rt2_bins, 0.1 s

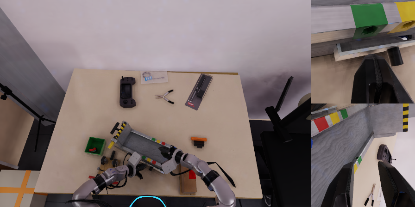R 330 -34 146, 37 75 -54, 44 37 82, 30. L 280 48 26, 37 -66 -66, -59 -71 38, 0. Camera 67 -24 1099, 48 3 -88, 5 -100 -1

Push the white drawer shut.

0 128 128 128 128 128 128 161 128 128 128 128 128 128 255
